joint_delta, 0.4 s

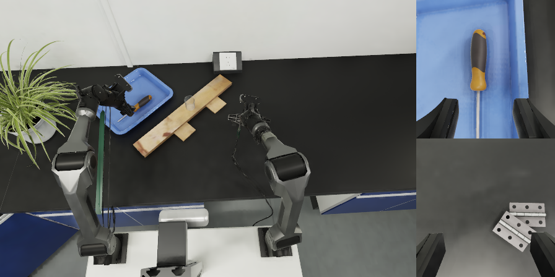R joints 12 115 -78 -23 36 41, 462 -240 82, 49 -15 -86, -22 -98 4, 64. L joints 2 126 -109 -19 52 60, 545 262 129, 48 -23 -85, -71 -67 -22, 46. Camera -83 -50 968, 47 -2 -88, -4 -100 0

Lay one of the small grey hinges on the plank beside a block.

R535519506395547765501 L500500500500500500501
